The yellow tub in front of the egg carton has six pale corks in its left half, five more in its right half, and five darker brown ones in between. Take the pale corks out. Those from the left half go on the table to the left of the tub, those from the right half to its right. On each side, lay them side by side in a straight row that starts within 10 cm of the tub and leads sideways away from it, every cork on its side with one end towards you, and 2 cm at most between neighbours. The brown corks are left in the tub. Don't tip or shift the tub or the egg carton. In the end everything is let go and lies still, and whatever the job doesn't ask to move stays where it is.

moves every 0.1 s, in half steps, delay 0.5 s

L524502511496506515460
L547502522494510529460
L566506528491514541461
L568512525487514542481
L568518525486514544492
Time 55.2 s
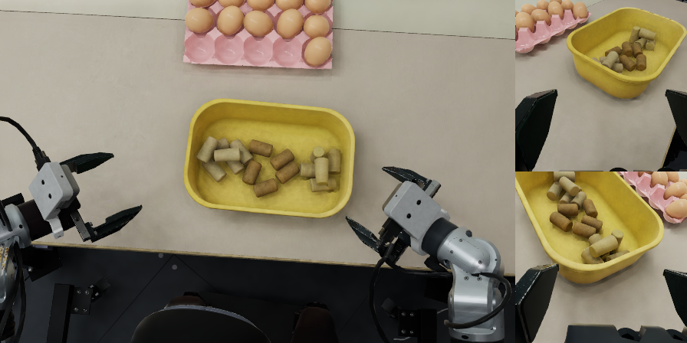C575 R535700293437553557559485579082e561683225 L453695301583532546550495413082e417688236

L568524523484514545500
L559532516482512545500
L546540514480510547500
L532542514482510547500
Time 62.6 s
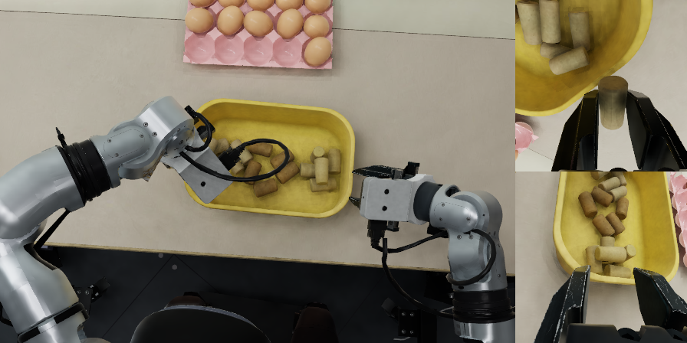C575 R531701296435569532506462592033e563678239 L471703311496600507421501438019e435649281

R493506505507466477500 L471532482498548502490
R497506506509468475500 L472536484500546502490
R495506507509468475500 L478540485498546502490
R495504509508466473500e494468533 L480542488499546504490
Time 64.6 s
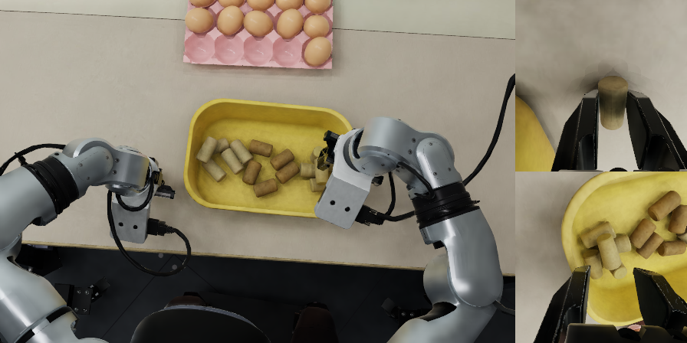C575 R527703304483598509407481530033e553661265 L458722305500599514402497522020e427656277

R500500514510478481500 L503450496
R500498514507490489500e489480510 L503446496
R500496512e493478505 L505450493
R503496510 L505460493
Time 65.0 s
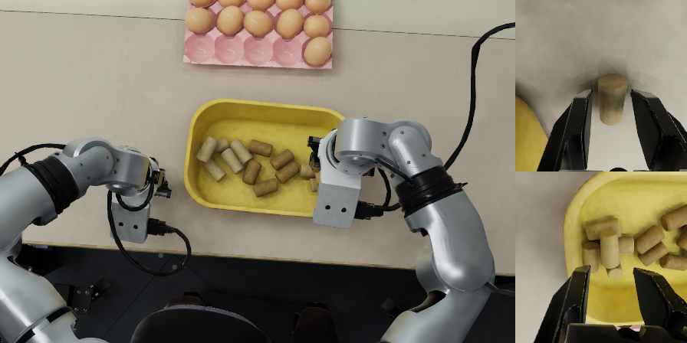C575 R526704306497599512400496507033e550658268 L458722305500599513402497521024e427655276

R505498507 L505470495
R505494509 L505476495498500498506
R505492509 L506478497498500498506
R503492510 L506478497
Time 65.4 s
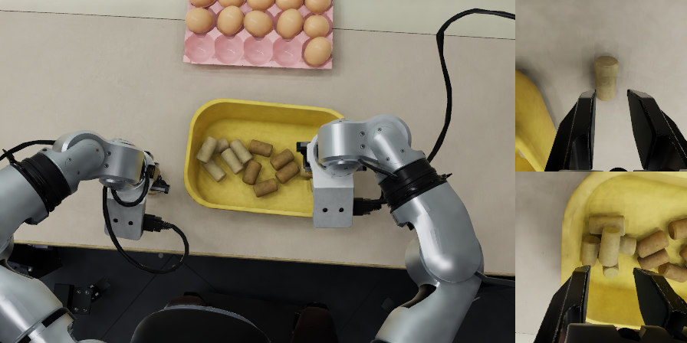C575 R525704307502599515400503496033e547657270 L458715305500599514402497520023e426652275

R503494508 L504480497
R503496506 L502480498
L502480498
L504484497
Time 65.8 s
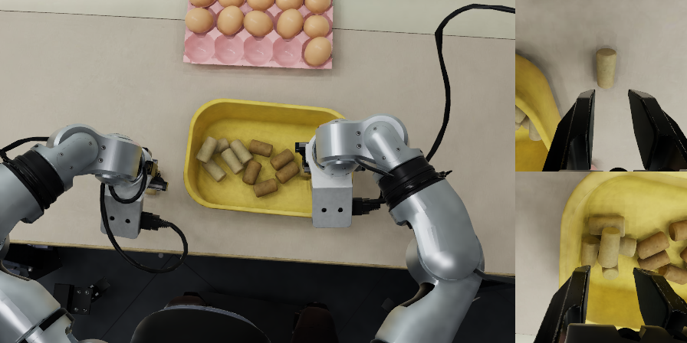C575 R525705307503599515400504496033e547656270 L458710305499599513402497521026e426650275

L504490497
L502496500e496508499
Le496508499
L504496499
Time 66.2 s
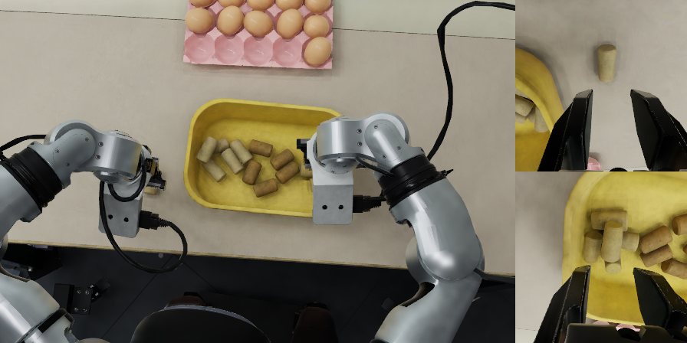C575 R526704308504599516400504497033e547655270 L458707304499599513402496522028e426649274

L504494501
L504496499
hold
hold
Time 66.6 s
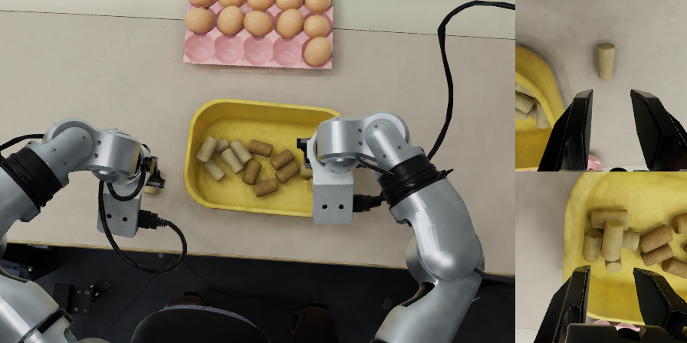C575 R526704308504599516400504497033e547655270 L458706304499599512402496522028e426648274

hold
hold
hold
R497514492
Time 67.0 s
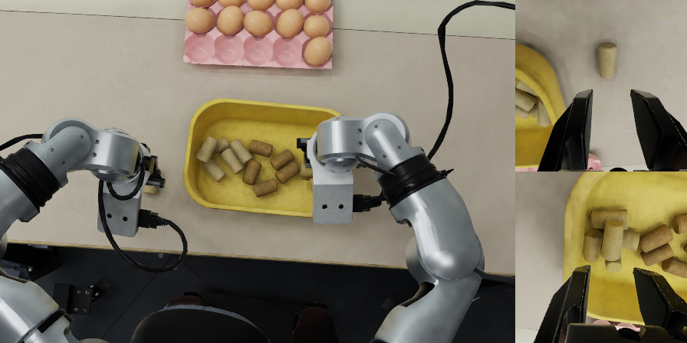C575 R526704308504599516400504497033e547655270 L458705304500599512402497521028e425649274

R496530486
R496544486
R499544496500502502500
R501544504
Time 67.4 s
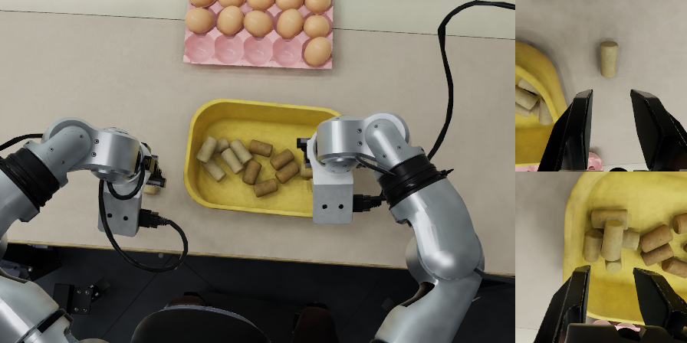C575 R526704308504599516400504497033e547655270 L459705304500599512402498521028e425649274

R499546506
R505540505
R504532503
R502518502
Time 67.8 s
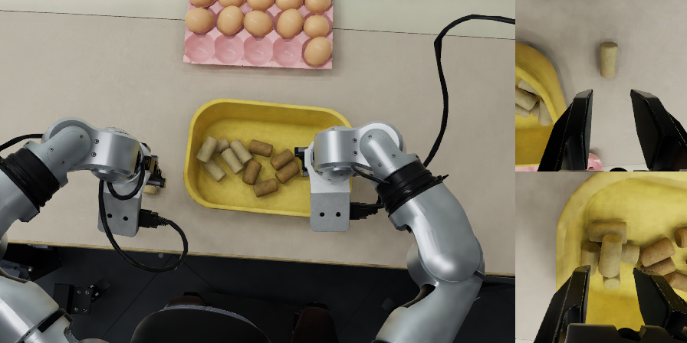C575 R526709306504599515400504497033e547658270 L459705304500599512402498521028e425649274

R500510500
R500504498500500500478
R499502496500500500478
R501500496498500502487
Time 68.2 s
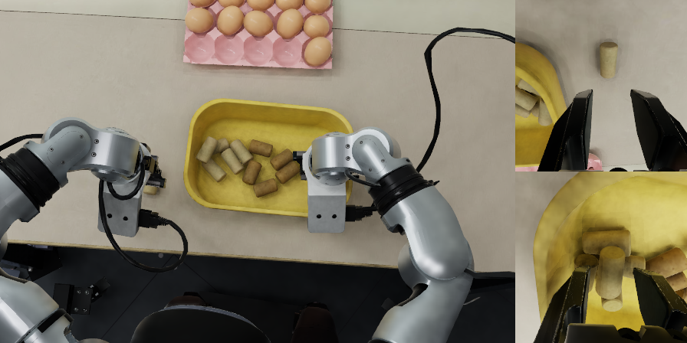C575 R525716307503599516400504498033e546661270 L459705304500599512402498521028e425649274

R501500496498500502493
R501484494498500500493
R499468494500502500492
R499452494
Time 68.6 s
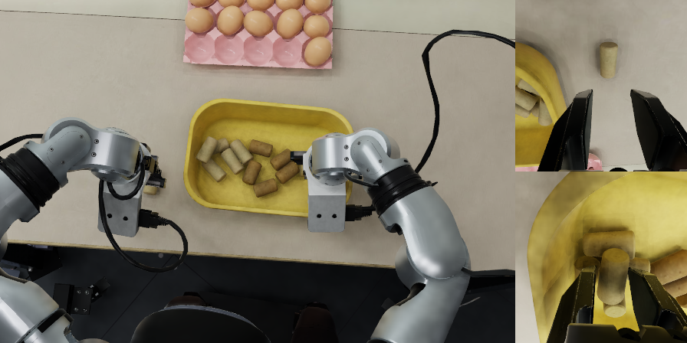C575 R525717308503599516400504498022e546662270 L459705304500599512402498521028e425649274

R495446493
R495444493
R495444491
R495464493
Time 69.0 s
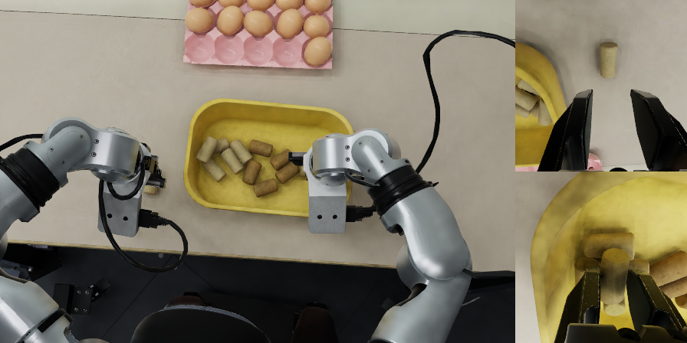C575 R526716307504599516400504497019e546662270 L459705304500599512402498521028e425649274

R497484494
R499498496
hold
hold
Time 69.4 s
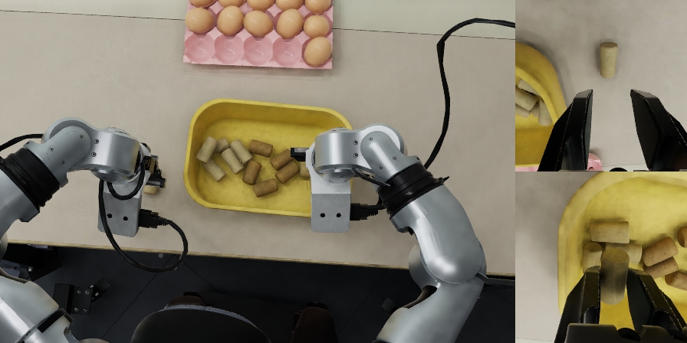C575 R526707306504599517400504498019e548657269 L459705304500599512402498521028e425649274

R522496487500504502490 L509500505502502502500
R545492476500508502490 L517498510502506502500
R564496463502510502490 L522498513504508503500
R561502460503506504490 L522496515504508503500
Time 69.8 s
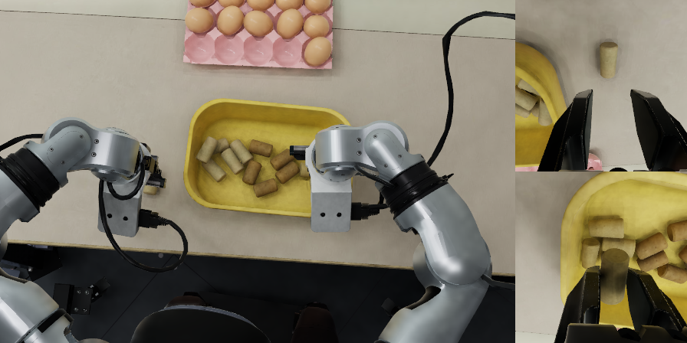C575 R525704306503599516400504498019e550655269 L459705304500599512402498521028e426649274

R546504470 L518494514504506503500
R545514476502504502490 L516494516505506505500
R549526473502506502490 L516494516505506505500
R547524478504506501490 L514494514504506503500
R532540486504504501490 L514494514504506503500
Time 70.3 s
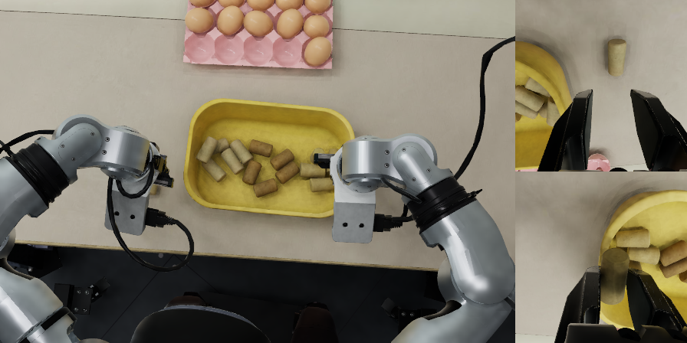C575 R536703300504599516400503504019e556654263 L462705305500599512403497525028e428649276

R525558491504506501490 L518494514507508505500
R523554493504506499490 L516494514507506505500
R510548501 L514494516507506505500
R503550504 L518494518507508505500
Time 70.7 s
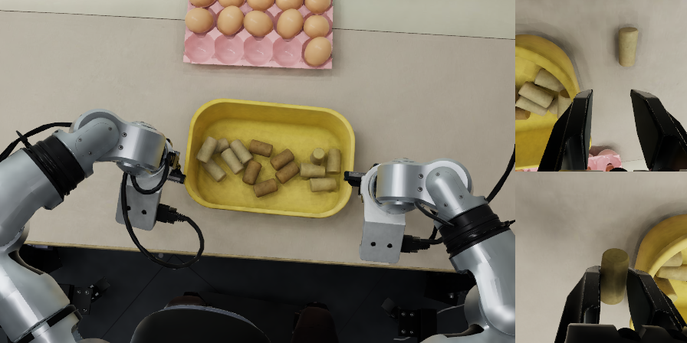C575 R545707295504599516400502508019e562656256 L465705307498599514404494529028e432649279

R500546502 L523494519507510507500
R504534501 L523494521507508507500
R500518500 L523492521507508507500
R498510498 L521494521507508507500
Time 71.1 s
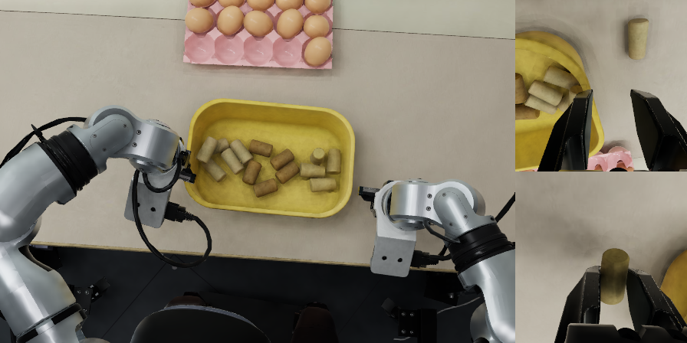C575 R548715293503598517401501511019e564659252 L468705308497599514406493532028e435649280

R498504498498500500506 L521494521507510507500
R499504496 L521494521507510507500
R499504496498500500514 L519494520507510507500
R499502496 L515494518507508507500
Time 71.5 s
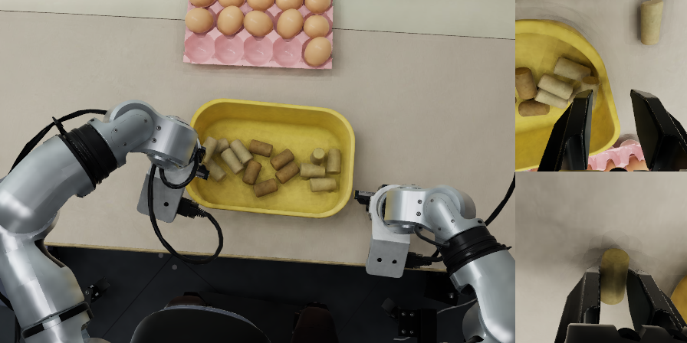C575 R547721293503598519401501510019e563662253 L473705310496599516408490537028e439649283

R500500498 L513494519507508507500
R499498496498500500492 L510492517507508507500
R500484498500500500491 L510492517507510507500
R500468498500500500494 L508492515507510507500
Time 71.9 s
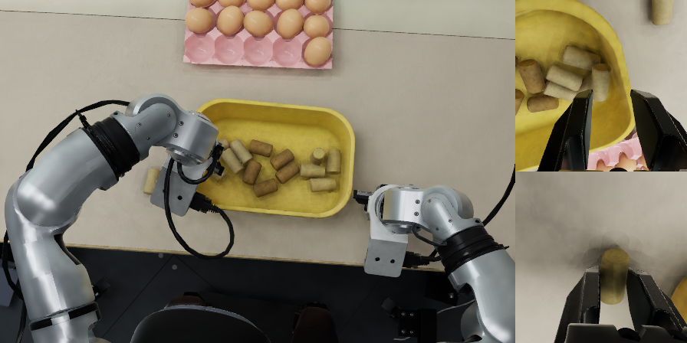C575 R547722294503598519401501511022e563663253 L478705312493598519411485543028e446650285

R500450500 L506494515507506505500
R498446498 L504492514506502503500
R498450498 L504492512
R497460496 L503492510
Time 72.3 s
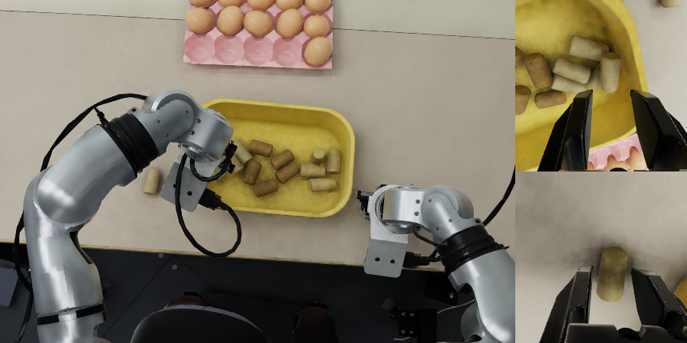C575 R547722293503598519401501511027e563662253 L481705313492598520413483547028e450650285

R498470498 L501492510
R500476498500500500506 L501492510
R500480498500500500506 L499492508
R500480500 L499492508
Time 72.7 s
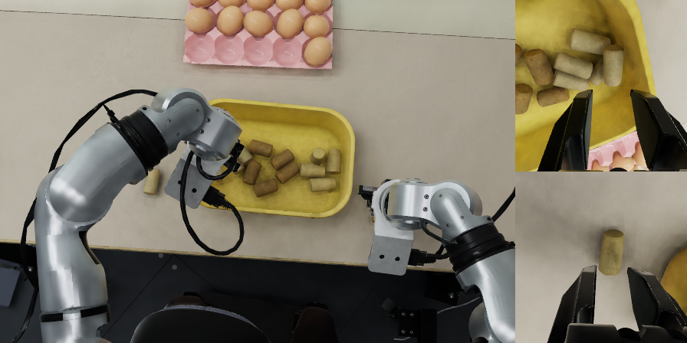C575 R547714294504598519401501511024e564658253 L482705315491597522415481549028e452650286

R500482498 L497492508
R502482498 L497492508
R504482497 L499494504
R502486498 L498496502
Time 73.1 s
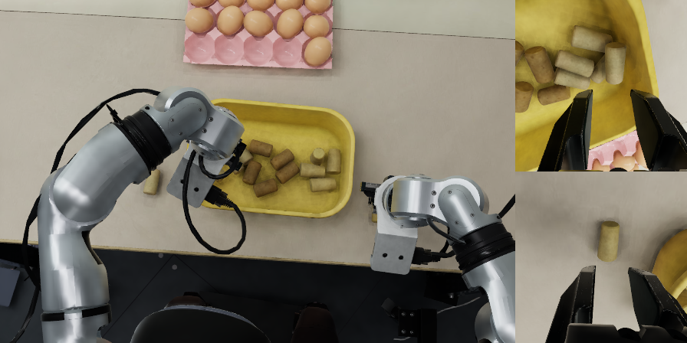C575 R547708294503598519401501511028e564655252 L483706315491597522415481549028e453650286

R502494500 L498498502
L498500500
hold
hold
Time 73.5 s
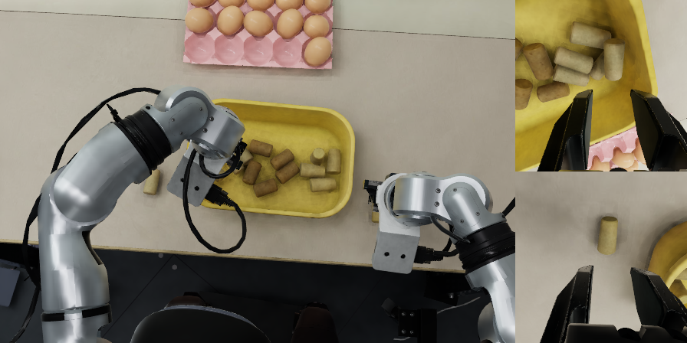C575 R547705294503598519401501511029e564654252 L483705315491597523415480549028e453650286

hold
L500516502505498507500
L503532504512498513500
L499544508515496518500
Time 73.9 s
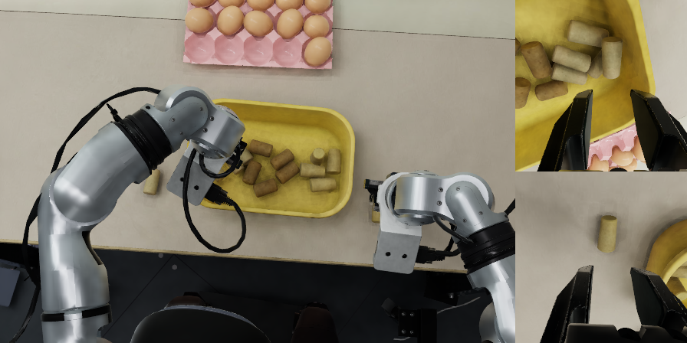C575 R547704293503598518401501511029e564653252 L483704316490597524416479549028e454650286

L495548511517496520500
L492544513512496513500
L488544516507498505500
L490538513
L491530511
L495518507
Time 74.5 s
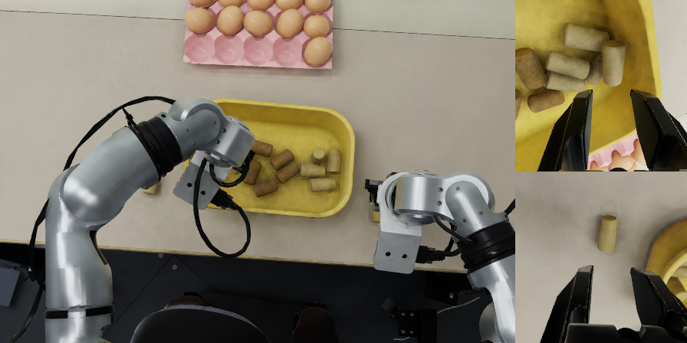C575 R547704293503598518401501511029e564653252 L483709316483594529417470547028e455652286

L496512501
L498506498498500502482
L496504499498500502482
L496502497498500502488
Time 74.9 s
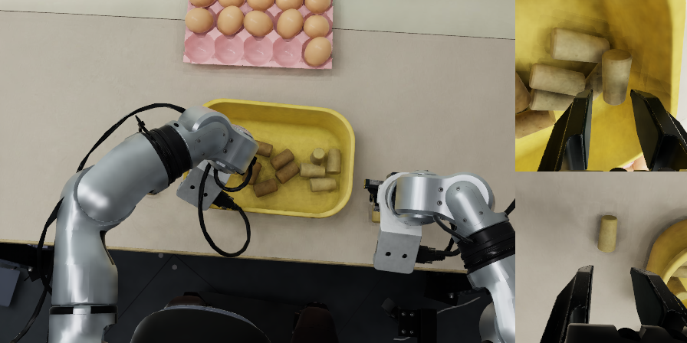C575 R547704293503598518401501511029e564653252 L482716319479592533418465545028e457656286

L497502496498500500493
L501486492498500500493
L505472489498500500493
L510456483
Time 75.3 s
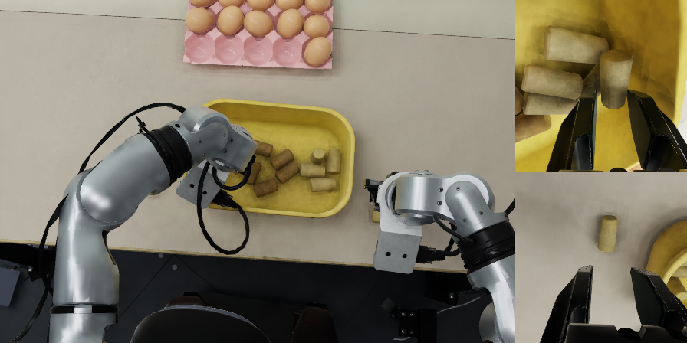C575 R547704293503598518401501511029e564653252 L481717320479592534418465544017e457657286

L515452480
L517450478
L517450478
L512468482
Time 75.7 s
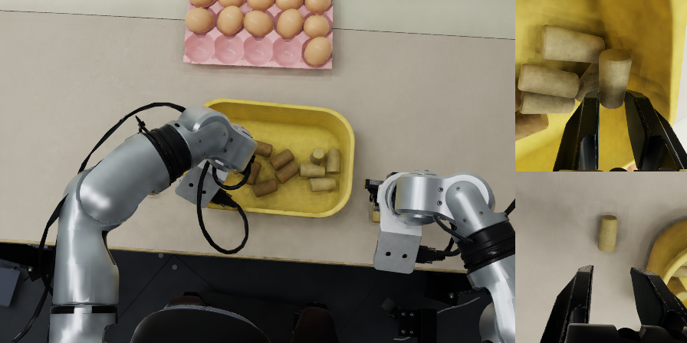C575 R547704293503598518401501511029e564653252 L481716320478591534418463544017e457656286

L506488487
L503500494
L503500496
L504500497
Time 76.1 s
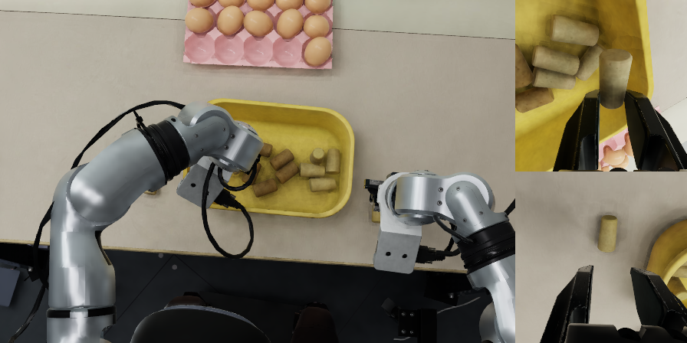C575 R547704293503598518401501511029e564653252 L483707318477591535418463544017e457651286

L504500497
hold
hold
hold
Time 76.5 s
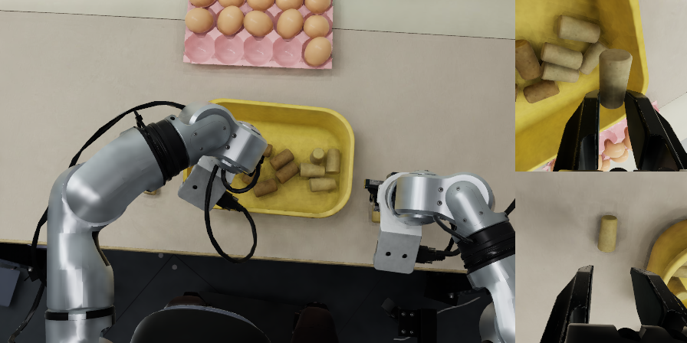C575 R547704293503598518401501511029e564653252 L483704316477591534419463545017e456649286

hold
hold
R489498506502516498505 L475498495499492492490
R478496513503530496505 L450496490496484484490
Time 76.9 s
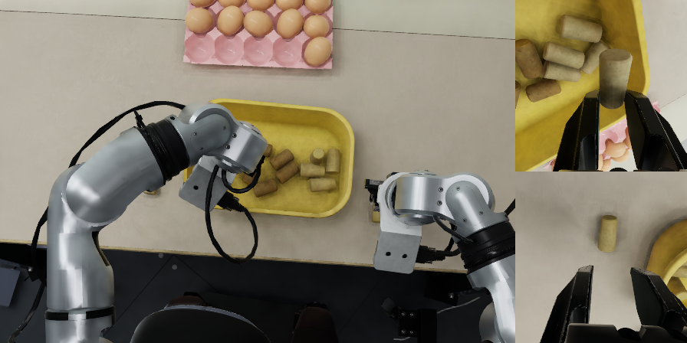C575 R547704293503598518401501511029e564653252 L484704316478592533418464545017e455649285

R466496515502538498500 L429496483495482478490
R465498513502538498500 L432500477495486478490
R475500507500530498500 L449500483496490484490
R477500509502530498500 L450504485496492486490
R475500511502532498500 L440506486496490484490
R477500509502528498500 L440506488498490486490
R477500509502530498500e483490522 L448518487498492486490
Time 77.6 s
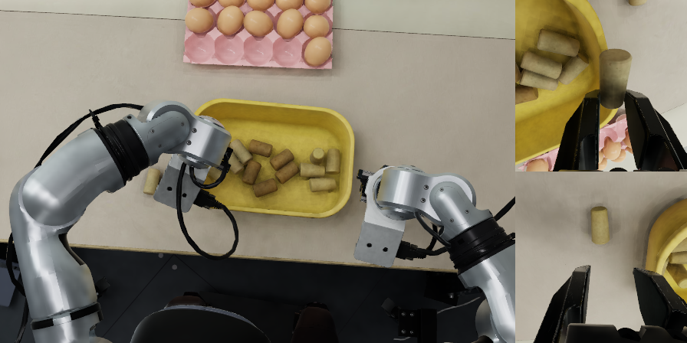C575 R544703295509598520404504526033e563654254 L474703315483594529411473536017e445648284

R475500509501532496500e479486527 L446530487498490484490
R478504505500528498500 L450528490498490486490
R478510503498530498500 L469542494498490486490
R479504509501532496500 L479562495498490484490
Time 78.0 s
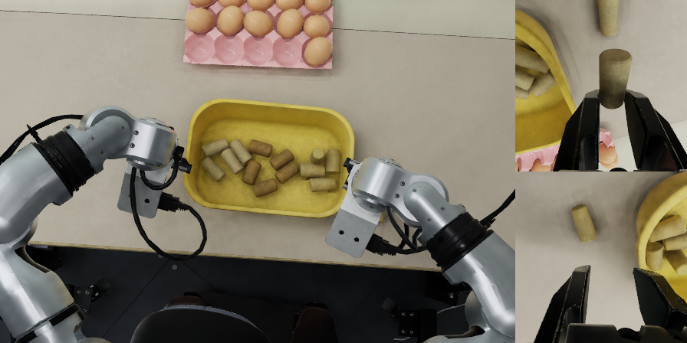C575 R539703297515597519410505543033e561655257 L462703312490596525405483527017e432648279

R477500511501526496500 L480556499498488486490
R481500513503532496500e469484528 L490548503501494492490
R480500515503538494500e462480533 L499548506
R474506514501544494500 L498546502
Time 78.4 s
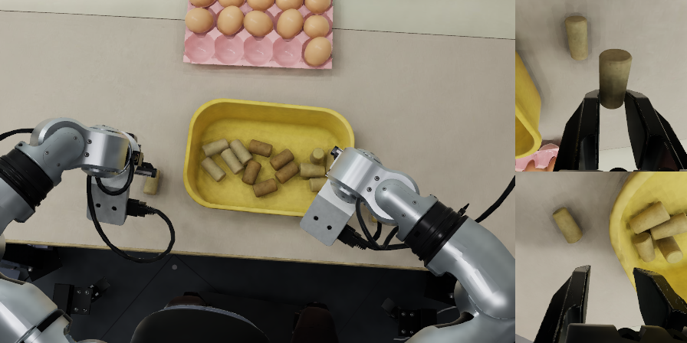C575 R535703299520596518419506558033e558654261 L453707310497597523402492520017e424650273

R475512511501546494500 L500534502
R476508515503546494500 L502518500
R476506519505546493500 L506510497
R478506519507546493500e439488526 L504506497500502502506
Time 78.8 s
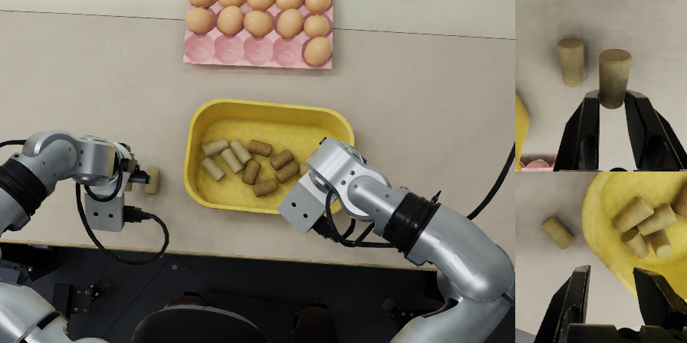C575 R530702301525595517430506571033e553654266 L451717309503598520401500515017e422654272

R484506518507548493500e438484522 L501506496
R489510511505548493500 L501504496500502502514
R493514507503548494500 L499504494
R493508511505546493500 L499502494
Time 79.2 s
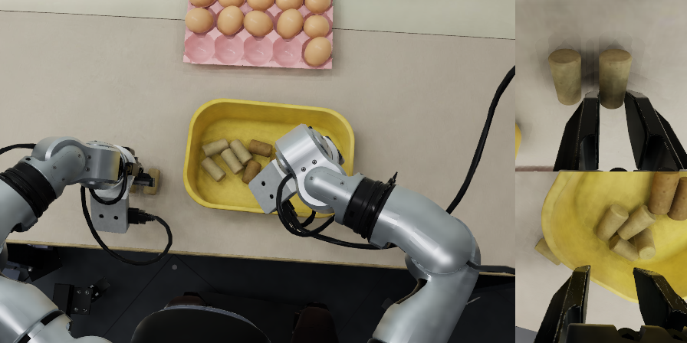C575 R523704303531595510449507586033e544654272 L451721310504598522401500515017e423657273

R493506511505546491500 L497500496498500500492
R497506508505546491500 L497484496498500500491
R499504508507546491500e439500500 L497470496498500502494
R503502508505532493500e456494500 L499450496
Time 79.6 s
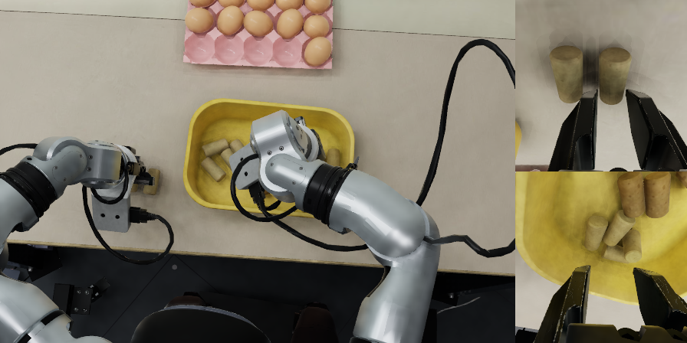C575 R518706306537593503477506597033e532654276 L452721310503597522401500515029e423657273

R503504508503516496500 L503446494
R509504507501506496500 L503450494
R503502506 L505458493e493494491
R504502503 L505470495e495498493
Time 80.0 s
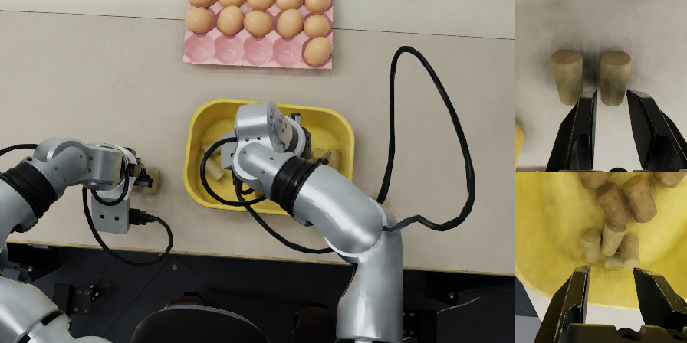C575 R515707307540592496499504600033e524656277 L451720310502598522401499515022e423656273

R504500503 L508472497499502496506
R506500503 L504476497502502498506
R506500503e492488499 L504476499
R506500501e492486499 L504478499
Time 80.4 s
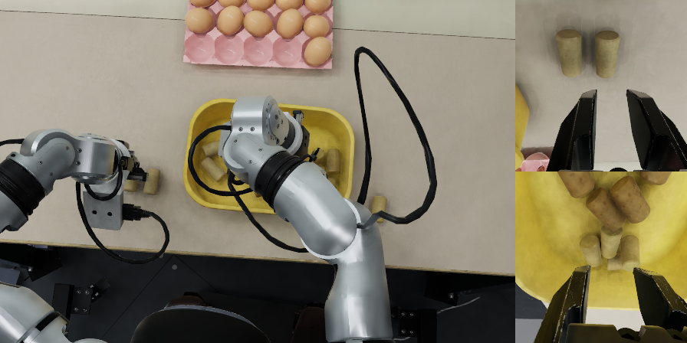C575 R514708307540591493510503599033e519656277 L450712310501598522401497515022e422653271

R504500501 L506478499
L504478497
L504484499
L504490499
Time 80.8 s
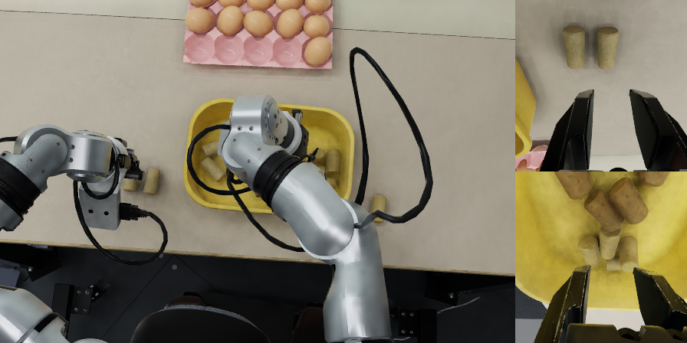C575 R514708308540591493510503599033e518656277 L450708309501598522401498515027e421652271

L504494499
L506494499
L506494501
L504494501
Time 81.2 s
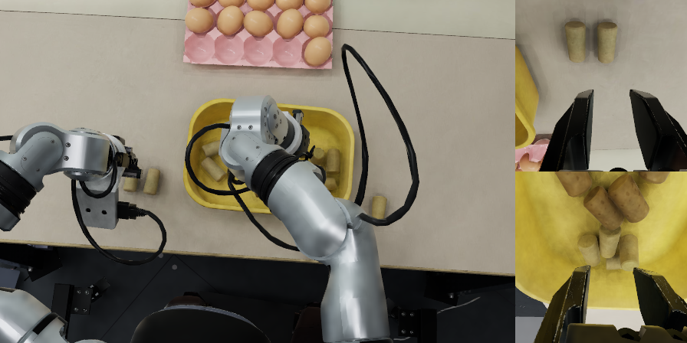C575 R514708308541591493510503599033e517654277 L451705309501598522401498515027e421651270

L502496502
hold
hold
hold
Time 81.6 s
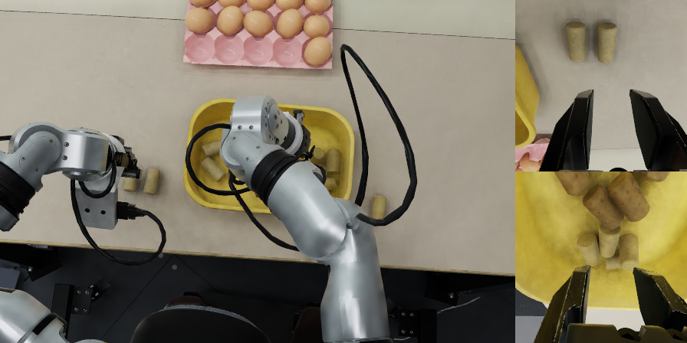C575 R515708308542591493510503599033e517654277 L451704309502598522401498516027e421651270

R494516499
R488532500500498500500
R496546497498498500500
R508548499498498500500
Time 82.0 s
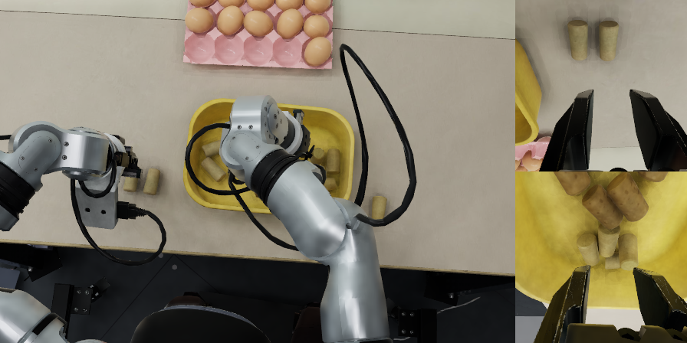C575 R514708308542591493510503599033e516655277 L451704309502597522401498516027e421650270

R518546502
R520548501
R520538501
R516528500
R510514501
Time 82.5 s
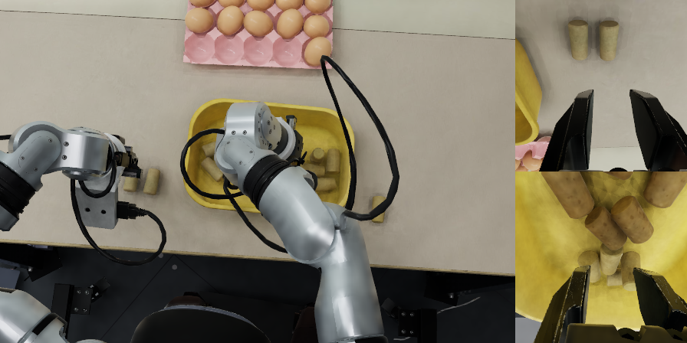C575 R513714307541591493509504600033e515658276 L451704309502597522401498516027e421650270

R506508499
R504504499
R504504497
R504504497500498498480
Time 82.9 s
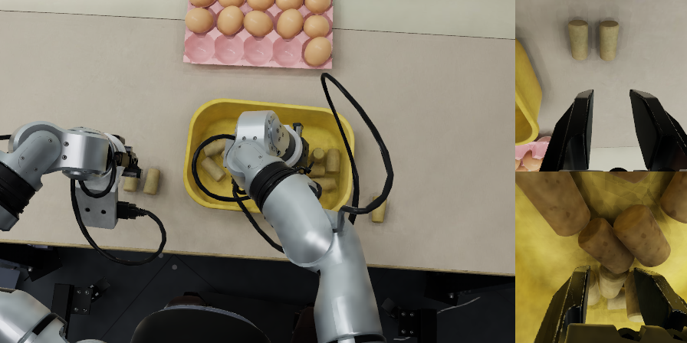C575 R515721307540591493508504600033e515663275 L451704309502597522401498516027e421650270

R504502497500498498480
R504500497500500498487
R504500497500502498493
R496484501500502500493
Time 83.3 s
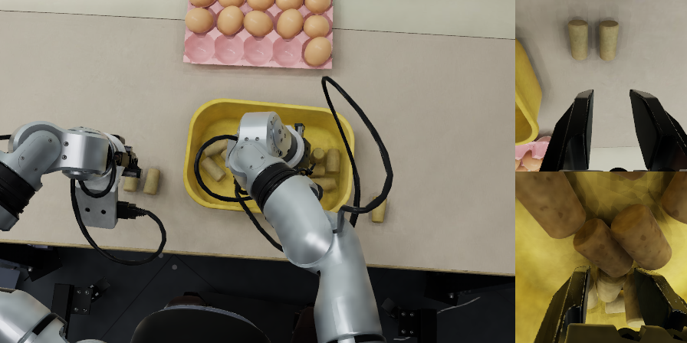C575 R516722308540591494508503600033e515664275 L451704309502597522401498516027e421650270

R488470502500500500493
R480452503
R476446501
R474444501498484502490
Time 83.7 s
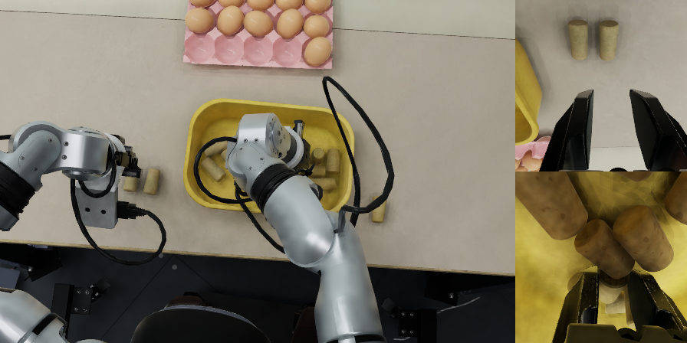C575 R516722307541591494507503600021e515664275 L451704309502597522401498516027e421650270

R474444501498468502490
R474444499498456502490
R467446498496452503490
R475468497496466503490e506456499
